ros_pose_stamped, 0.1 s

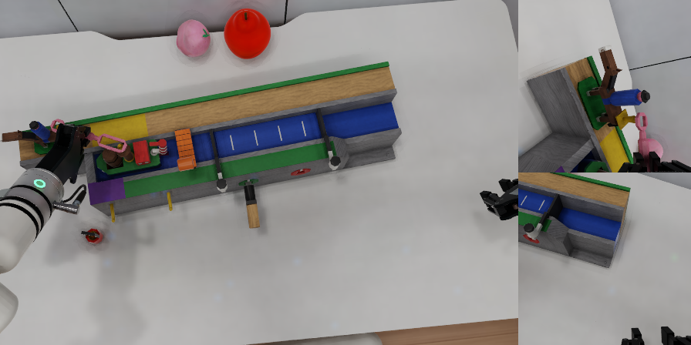R 291 -315 171, 32 14 -94, 41 -91 0, 28. L 444 275 181, 69 -16 -70, 65 -28 70, 10. Camera 165 48 932, 25 -3 -97, -12 -99 0
right_pose: {position: {x: 0.2910, y: -0.3155, z: 0.1712}, orientation: {x: -0.962, y: -0.209, z: -0.175, w: 0.037}}
right_gripper: {position: 0.0279}
left_pose: {position: {x: 0.4439, y: 0.2750, z: 0.1806}, orientation: {x: 0.757, y: 0.528, z: 0.257, w: 0.286}}
left_gripper: {position: 0.0102}

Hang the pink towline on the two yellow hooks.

right_pose: {position: {x: 0.2911, y: -0.3155, z: 0.1712}, orientation: {x: -0.961, y: -0.210, z: -0.175, w: 0.037}}
right_gripper: {position: 0.0275}
left_pose: {position: {x: 0.4388, y: 0.2739, z: 0.1910}, orientation: {x: 0.761, y: 0.522, z: 0.263, w: 0.282}}
left_gripper: {position: 0.0000}
